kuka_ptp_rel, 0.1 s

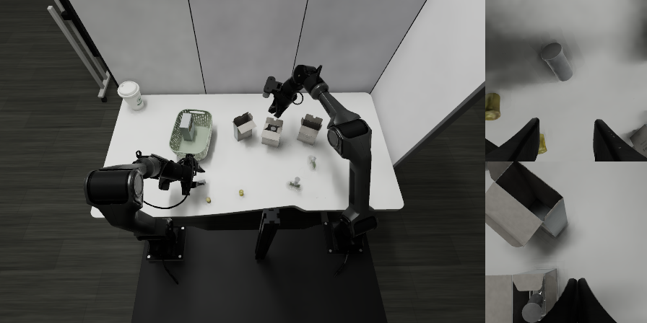R joints 21 127 -116 21 65 -58, 459 -83 155, 17 43 -89, 94 -34 1, 0. L joints 2 84 -23 -63 36 -27, 212 197 78, 20 -50 -84, 96 -8 28, 40. Camera -197 49 934, 48 -1 -88, -3 -100 -1

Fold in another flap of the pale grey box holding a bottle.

R: PTP_REL {A1 0.02, A2 -0.14, A3 0.21, A4 0.02, A5 -0.05, A6 -0.05}
L: PTP_REL {A1 2.39, A2 1.35, A3 -0.10, A4 -0.21, A5 1.32, A6 -0.91}
L: GRIP(42.1)
